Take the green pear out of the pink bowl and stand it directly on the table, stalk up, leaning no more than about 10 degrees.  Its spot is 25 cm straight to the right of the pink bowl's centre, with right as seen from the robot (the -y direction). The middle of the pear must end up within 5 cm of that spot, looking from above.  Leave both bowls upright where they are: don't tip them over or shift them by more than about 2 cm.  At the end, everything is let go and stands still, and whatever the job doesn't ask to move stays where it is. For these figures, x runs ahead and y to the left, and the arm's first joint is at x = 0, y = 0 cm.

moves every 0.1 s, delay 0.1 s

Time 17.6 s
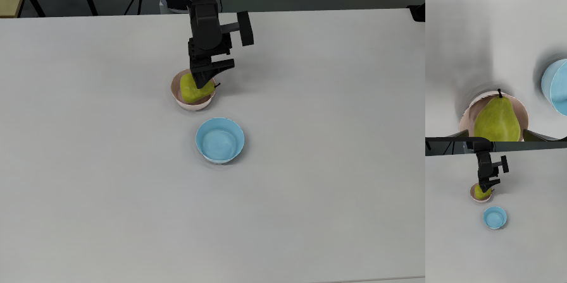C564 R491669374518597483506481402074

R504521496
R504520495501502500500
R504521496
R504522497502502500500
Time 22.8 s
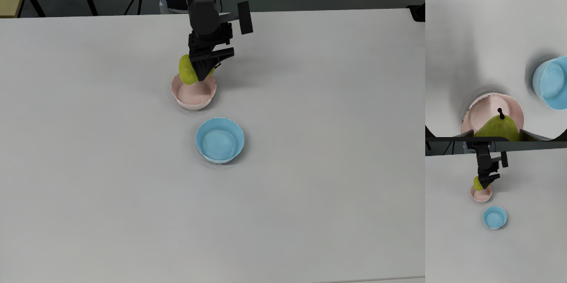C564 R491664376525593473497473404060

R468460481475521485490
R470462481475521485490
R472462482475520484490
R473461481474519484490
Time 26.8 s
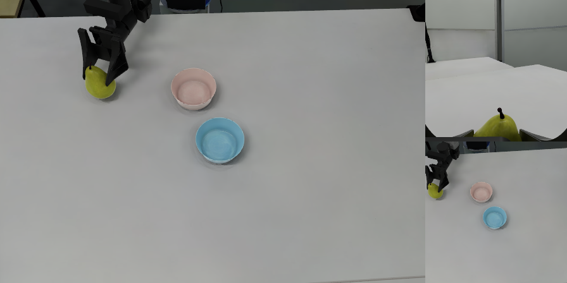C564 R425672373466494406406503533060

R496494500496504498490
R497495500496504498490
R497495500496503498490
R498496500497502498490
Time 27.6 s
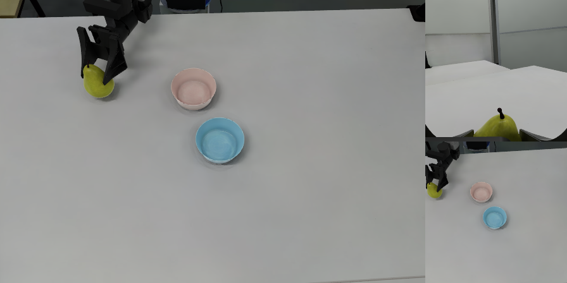C564 R424671373463492408407506537060

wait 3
R500502499
R500505499
R500506499
R500506499
R500503499
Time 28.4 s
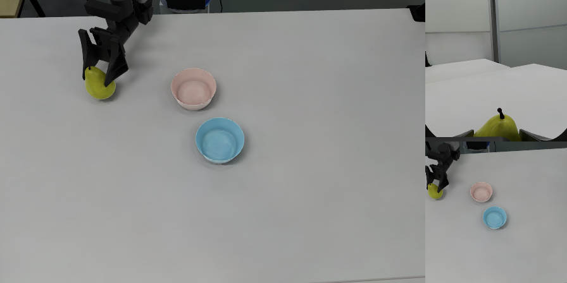C564 R424674373463493407407506537060

R499500498
R499499498
R499499498
R500501498
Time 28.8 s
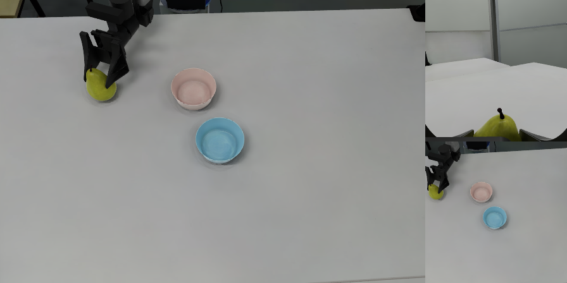C564 R424675373463493407407506537059

R499503498
R499505498
R500506499
R500508499
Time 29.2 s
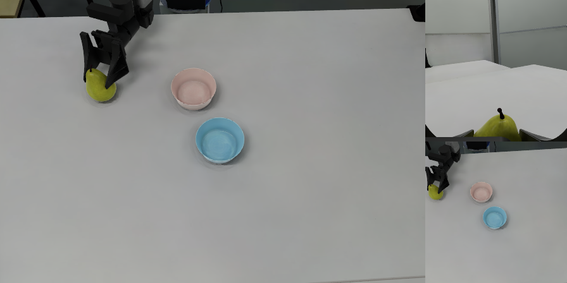C564 R424675373463490408407506537059

R500510500
R500509500
R500508500
R500508500503500499490
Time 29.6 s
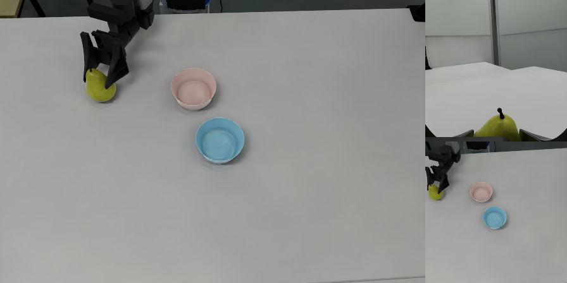C564 R424675373463488408407506537059

R500509500503500499490
R500509500503500499490
R500509500503500499490
R500508500503500499490
R500508500503500499490
R500508500503500499490
R500508500503500499490
R500508500503500499490
R500508500503500499490
R500508500503500499490
R500508501503500499490
R500508501503500499490
R500500500500500500490
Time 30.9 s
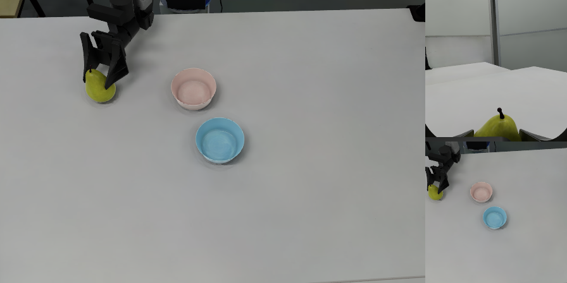C564 R424675373463488408407506537059

hold
hold
hold
R500499500
R500497500
R500497500
R500497500
R500498500
R500498500
R500497500
R500498500
R500498500
R500498500
R500498500
R500498500
R500498500
hold
R500498500
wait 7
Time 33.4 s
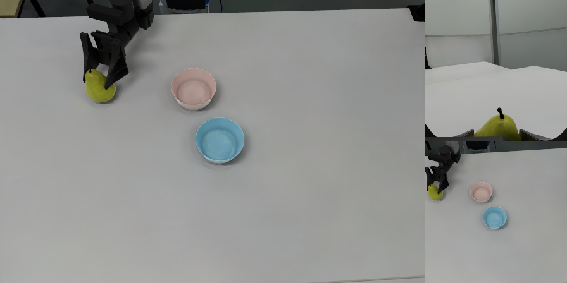C564 R424675373463489408407506537059

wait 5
R500496500
R500495500
R500495500
R500495501
R500495501
R500495501
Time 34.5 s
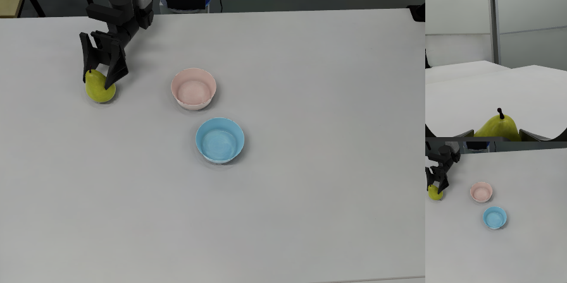C564 R424675372463490408407506537059

R500495501
R500495501
R500495501
R500495500
R500495500
R500495500
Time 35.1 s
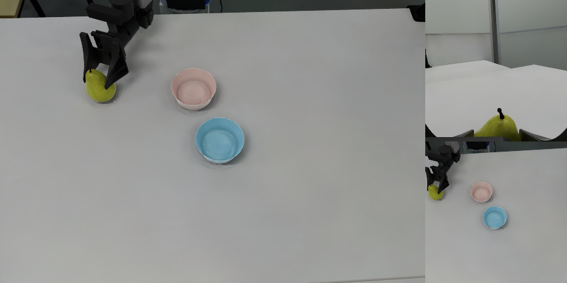C564 R424675373463490408407506537059

R500496500
R500495500
R500496499
R500496499
R500496499
R500496499
R500496499
R500496500
R500496499
R500496499
R500496499
R500496500
R500496500
R500496500
R500496500
R500497500
R500497500
hold
R500493500500500500515
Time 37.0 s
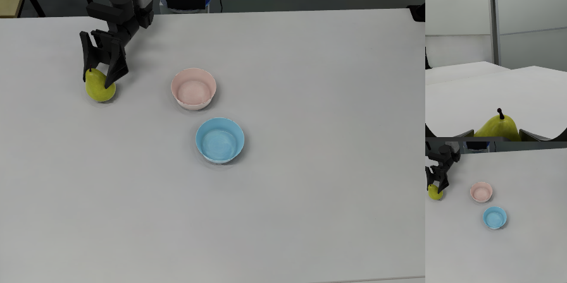C564 R424675373463489408407506537059

R500487500500500500515
R501475504500500500515
R502467507
R506473515511500497500
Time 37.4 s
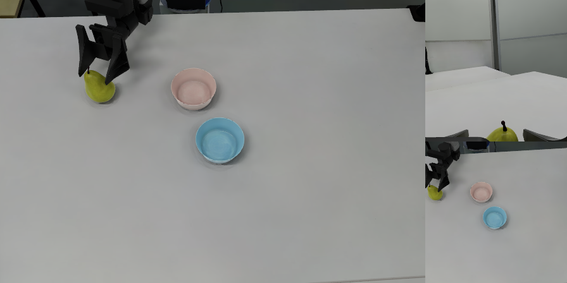C564 R424667373463485408407506536074

R508483521520500494500
R511500529528500492500
R512516531532500492500
R510535526530500492500
